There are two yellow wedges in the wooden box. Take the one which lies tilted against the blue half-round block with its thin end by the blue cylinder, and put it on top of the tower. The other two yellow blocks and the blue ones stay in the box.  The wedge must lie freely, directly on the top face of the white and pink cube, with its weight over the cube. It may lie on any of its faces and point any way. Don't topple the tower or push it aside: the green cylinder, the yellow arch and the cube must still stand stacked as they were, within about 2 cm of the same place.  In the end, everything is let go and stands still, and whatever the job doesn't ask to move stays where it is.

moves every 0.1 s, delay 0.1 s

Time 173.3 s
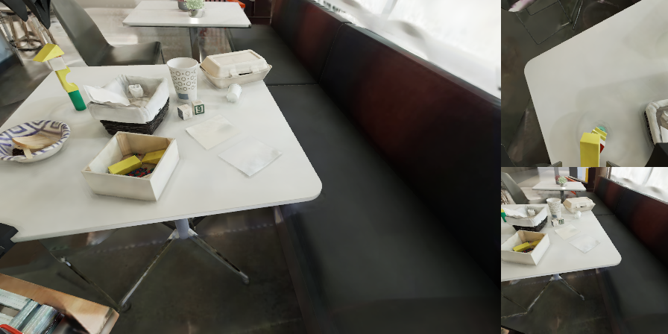C544 R383545409493583555596521480050

R501483490
R501484491
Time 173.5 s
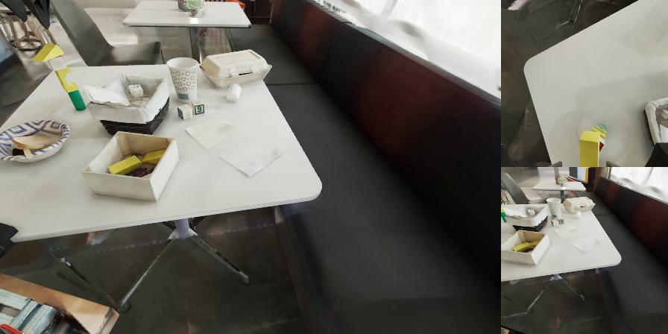C544 R383545408493584554596521480050

R501487493
R501494496
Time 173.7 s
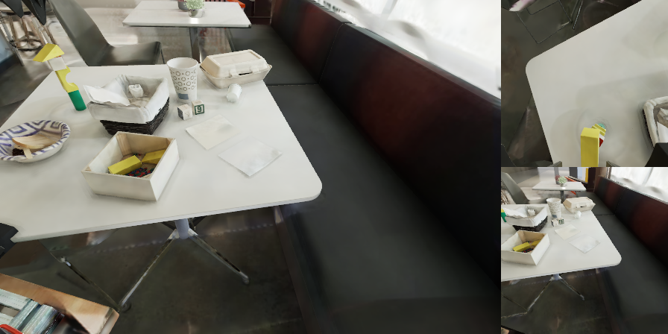C544 R383542407493583555596521480050

hold
R499504501
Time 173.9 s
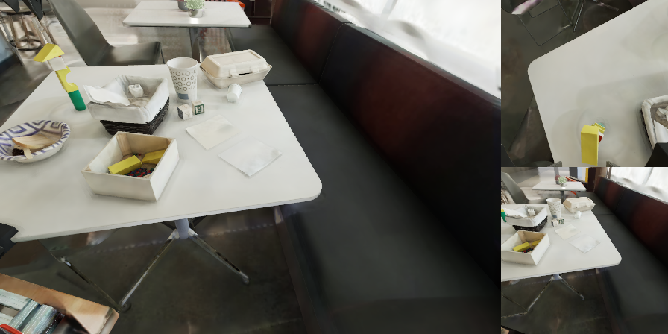C544 R384540406493582556596521480050

R499505502
R499504502
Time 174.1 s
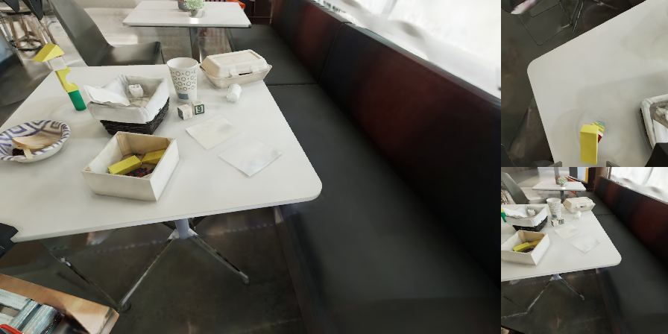C544 R384540406493583556596521480050

R499504502
R499504502
R499504502
R499504502
R499504502
R499504502
R500504502
R499504502
R500504502
R499504502
R499503502
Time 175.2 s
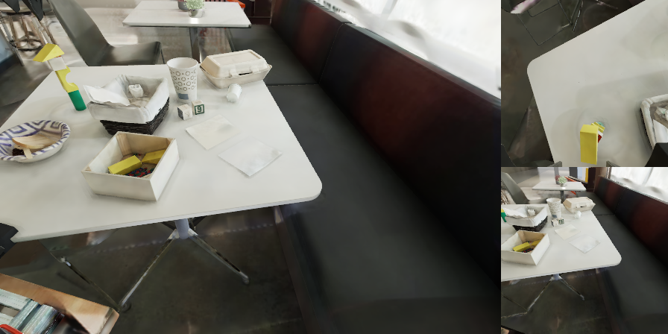C544 R384540406493583556596521480050

R499502501
hold
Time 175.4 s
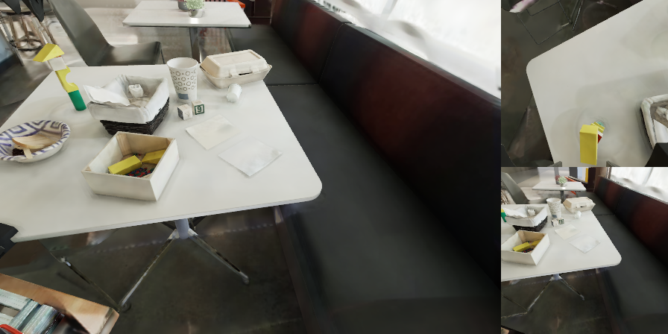C544 R384541406493583555596521480050

hold
hold
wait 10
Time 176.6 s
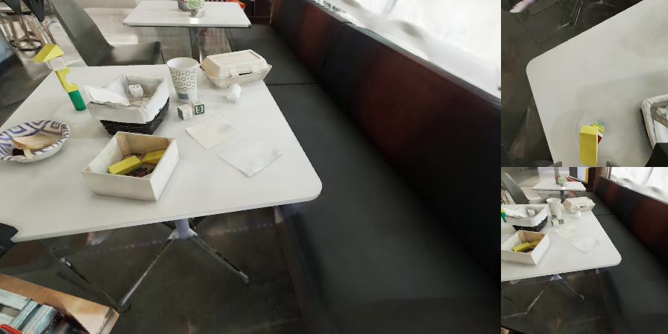C544 R384541406493583555596521480050

done
